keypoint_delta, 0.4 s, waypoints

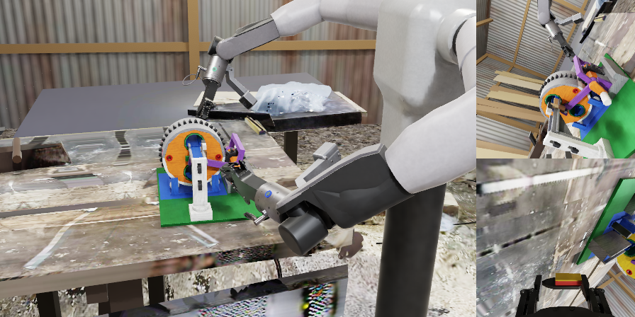R -112 458 1445, -28 72 -63, 32 -55 -77, 51. L -18 403 966, -51 5 86, 37 91 17, 17. Camera 531, 0 36 93, 100 0 0

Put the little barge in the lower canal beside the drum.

R504513501516459443472491512 L500500500499496500502504501
